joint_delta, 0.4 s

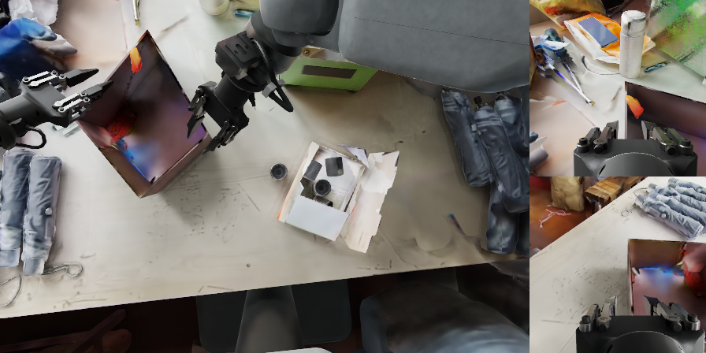R joints 28 66 -91 78 51 11 -55, 390 85 120, -39 57 -73, 79 61 4, 40. L joints 53 -38 -17 -93 -27 31 42, 524 249 122, 53 -58 -61, -71 -70 5, 35. Camera 296 -28 699, 4 0 -100, -11 -99 -1

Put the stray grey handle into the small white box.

R564458518521530487439501 L548592437430410527494501
